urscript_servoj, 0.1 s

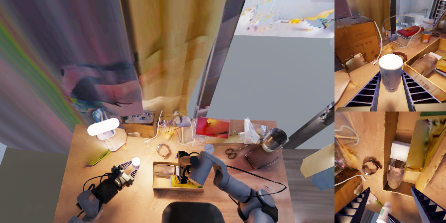R joints -47 -29 39 -111 -43 91 57, 377 -7 154, 27 23 -94, -95 -9 -29, 81. L joints 7 54 -23 -102 163 16 -143, 389 206 130, 76 -60 -27, -62 -78 -2, 42. Camera 72 35 1328, 46 1 -89, 3 -100 0
servoj([-0.8231, -0.4981, 0.6880, -1.9388, -0.7473, 1.5800, 0.9872]) # right
rq_move(56) # right
servoj([0.1308, 0.9418, -0.3965, -1.7805, 2.8511, 0.2724, -2.4897]) # left
rq_move(152) # left

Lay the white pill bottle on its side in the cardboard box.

servoj([-0.8449, -0.5110, 0.7148, -1.9183, -0.7462, 1.5719, 0.9264]) # right
rq_move(54) # right
rq_move(255) # left
